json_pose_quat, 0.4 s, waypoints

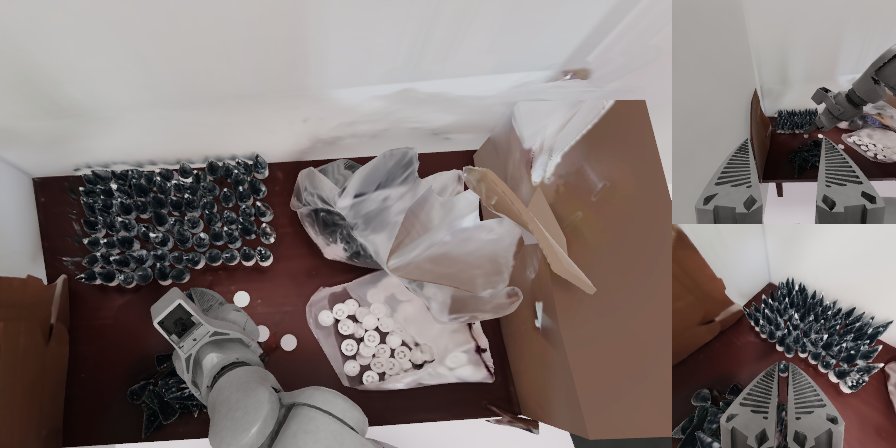R 574 178 39, 42 38 -82, 67 -74 0, 15. L 333 274 214, 92 4 -38, 3 -100 -3, 119. Camera 513 3 842, 21 -4 -98, -3 -100 3
{"right": {"position": [0.574, 0.178, 0.039], "rotation": [0.105, -0.891, -0.342, -0.278], "gripper": 0.015}, "left": {"position": [0.333, 0.274, 0.214], "rotation": [0.020, -0.831, -0.005, -0.555], "gripper": 0.119}}

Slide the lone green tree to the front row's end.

{"right": {"position": [0.575, 0.179, 0.040], "rotation": [0.106, -0.891, -0.342, -0.279], "gripper": 0.002}}
